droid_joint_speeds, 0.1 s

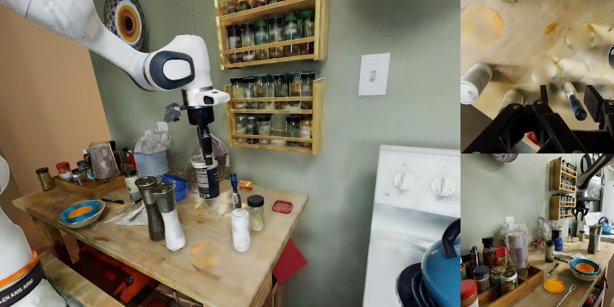R joints -26 -5 7 -131 1 128 25, 482 -159 221, 2 0 -100, 71 71 1, 44. Camera -53 -612 467, 78 54 -32, 54 -84 -9

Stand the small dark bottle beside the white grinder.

[0.05, 0.52, 0.00, 0.56, -0.06, -0.01, -0.29, 0.49]
